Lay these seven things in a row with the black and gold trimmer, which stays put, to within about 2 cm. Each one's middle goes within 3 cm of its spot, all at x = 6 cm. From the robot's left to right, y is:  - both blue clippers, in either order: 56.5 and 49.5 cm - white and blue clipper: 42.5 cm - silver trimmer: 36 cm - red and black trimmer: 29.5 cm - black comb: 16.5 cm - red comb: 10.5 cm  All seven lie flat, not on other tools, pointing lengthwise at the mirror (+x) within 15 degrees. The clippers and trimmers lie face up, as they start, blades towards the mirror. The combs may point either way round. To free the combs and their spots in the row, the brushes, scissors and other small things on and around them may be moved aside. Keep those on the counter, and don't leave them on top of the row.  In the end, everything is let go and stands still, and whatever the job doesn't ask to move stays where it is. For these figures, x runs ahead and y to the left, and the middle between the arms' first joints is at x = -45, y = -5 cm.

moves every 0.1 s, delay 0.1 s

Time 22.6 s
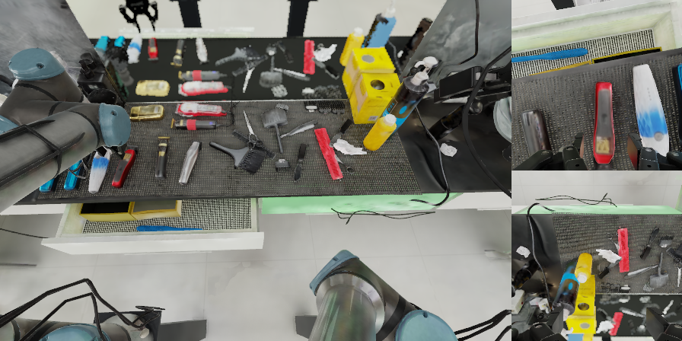C561 R591584337499587550400501497088 L399665355500600500401500515052

hold
hold
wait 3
L500507501
L499514501
L499530501
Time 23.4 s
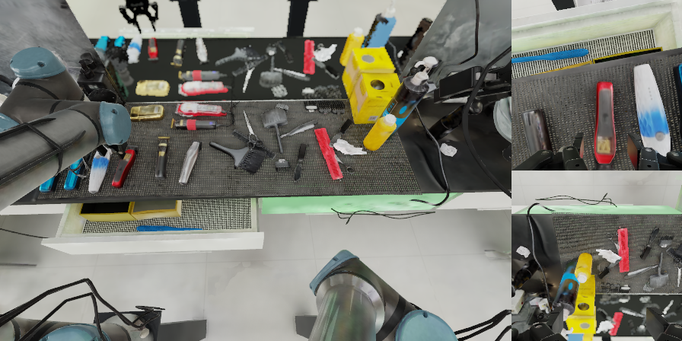C561 R591584337499587550400501497088 L400665355500600500401500515052

L498544501
L498550500
L499552500
L499545499
L499538499
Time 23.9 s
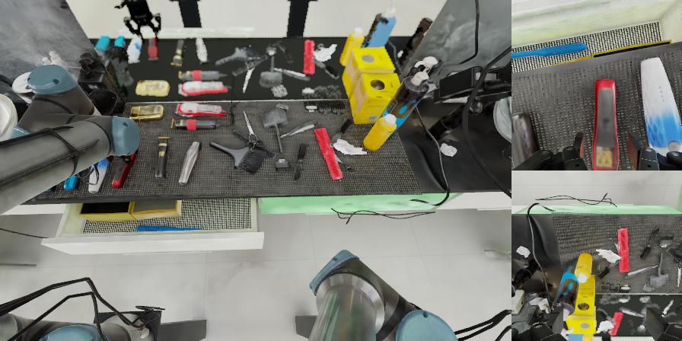C561 R591584337499587550400501497088 L400678356500600500401500515052

L499529499
L499522499
L499515499
L500510498
L500506498500499501460
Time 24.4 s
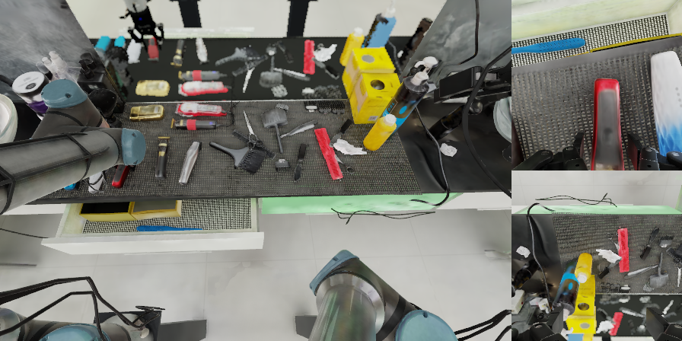C561 R591584337499587550400501497088 L399685356500600500401500515052

L500504498500498501460
L500503499500498501460
L499502499
L499501499500499500460
L499501499500500500467
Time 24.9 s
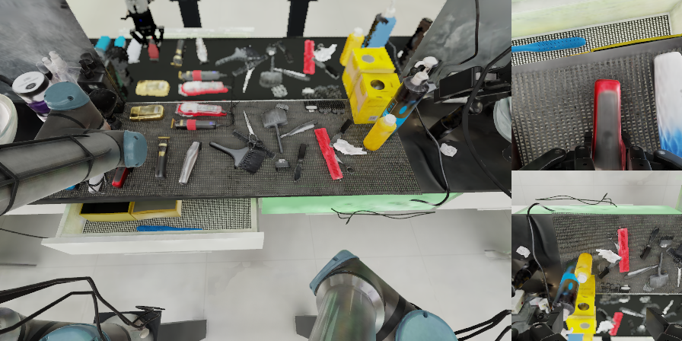C561 R591584337499587550400501497088 L399686355500600500401500513033

L499501499500500500467
L500495499500500500467
L500490499
L506478500500497500490
L512467501500493500490
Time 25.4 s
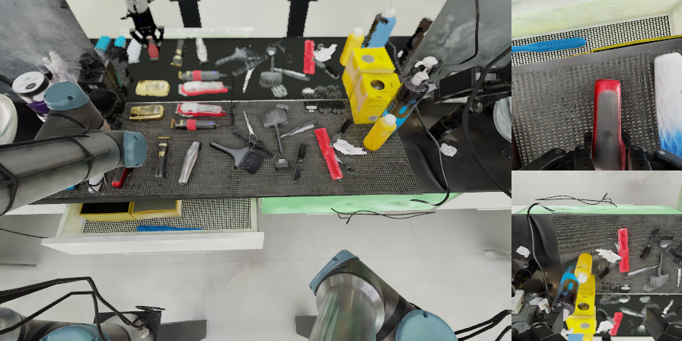C561 R591584337499587550400501497088 L400685355500600499401500513033

L527474505500488500490
L540485506500484500490
L537501506500485500490
L530513505501488500490
L519517503501492500490
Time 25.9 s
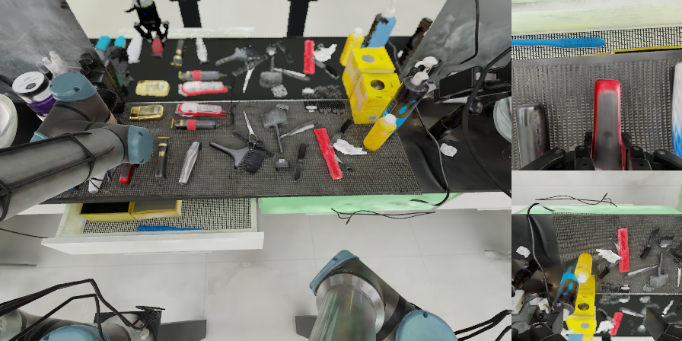C561 R591584337499587550400501497088 L408681356500600500400500500033

L511519501500495500490
L505514500
L502509500
L501504500
hold
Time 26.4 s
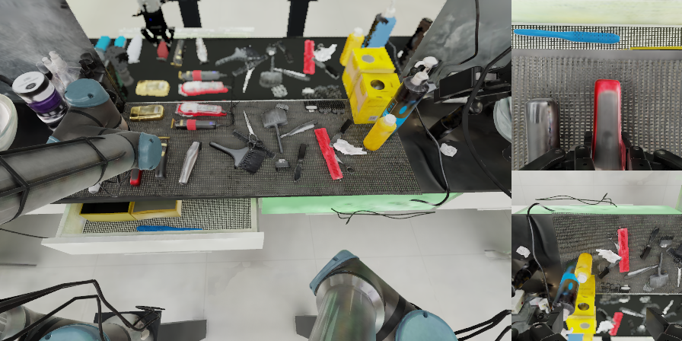C561 R591584337499587550400501497088 L411685357500600500400500496033

hold
hold
hold
hold
L500499500500500500514
L500499500500500500510
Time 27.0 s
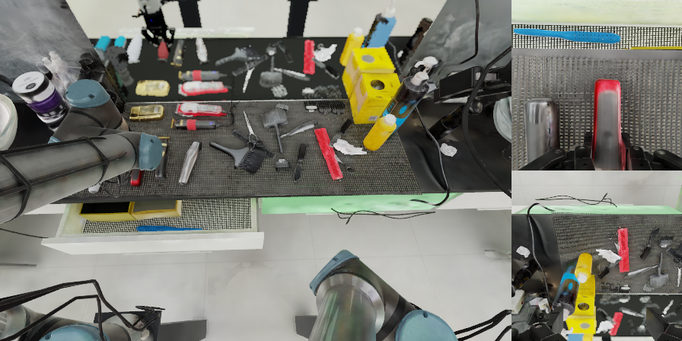C561 R591584337499587550400501497088 L411686357500600500400500495033

L500490500500500500510
L500481500501500500510
L501459501501501500512
L502440501
L526437504500506500512
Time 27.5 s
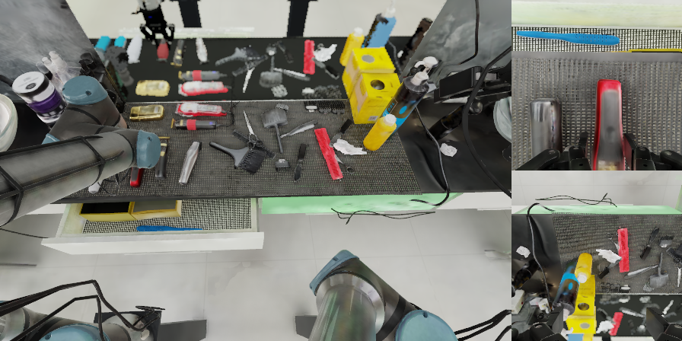C561 R591584337499587550400501497088 L411680356500600500400500496043

L550439506500510500512
L576456508500515500514
L594471510500518500513
L597484510500518500509
L595492510500517500500
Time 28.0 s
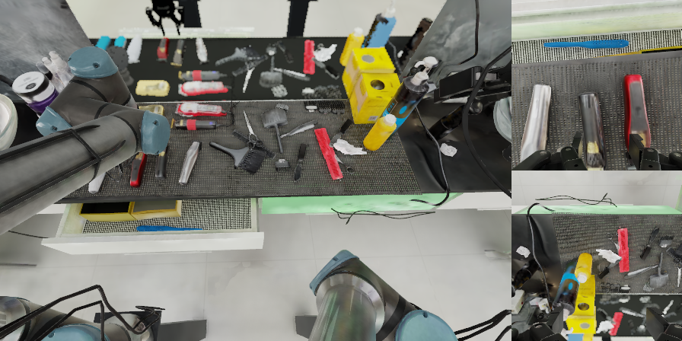C561 R591584337499587550400501497088 L426666358500600500400500507055

L578497508500513500500
L562500506500509500500
L541500504500505500500
L525501502
L513501501
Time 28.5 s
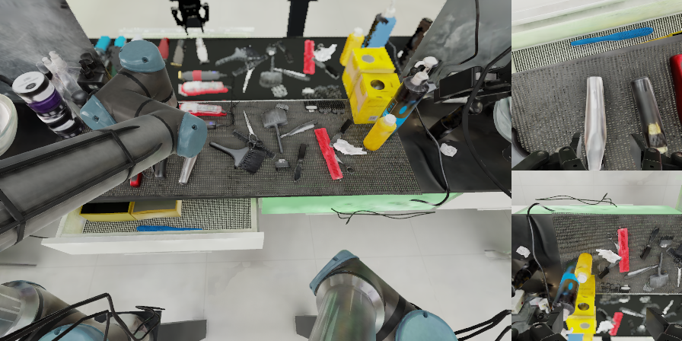C561 R591584337499587550400501497088 L449664361500600500402500520057

L507501501
L503501501
L502501501
hold
hold
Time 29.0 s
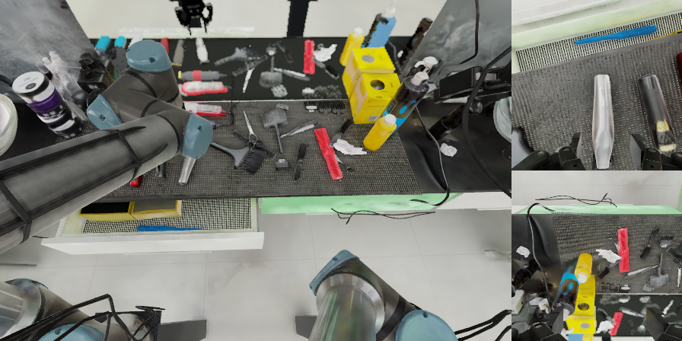C561 R591584337499587550400501497088 L451664361500600500402500520057

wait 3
L499506500
L499513500
L499530499500499500500
L498545498500498500500
L499551498
L499552498
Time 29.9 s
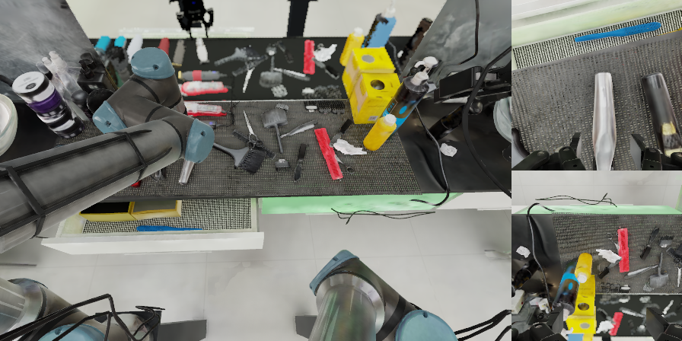C561 R591584337499587550400501497088 L451672362500600500402500519057

L499545498
L499538498
L499529499
L499522499
L499515499
